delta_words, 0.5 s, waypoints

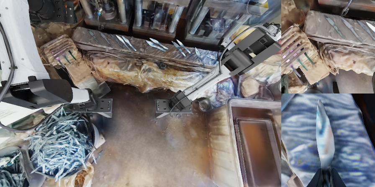R 499 623 408, -30 94 18, 52 0 85, 12. L -282 385 408, -2 87 50, 100 1 1, 98. Camera 1216, 5 96 29, 100 -5 0

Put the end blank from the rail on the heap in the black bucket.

R left 12 up 70 near 22 tipright 1 close 12 L right 0
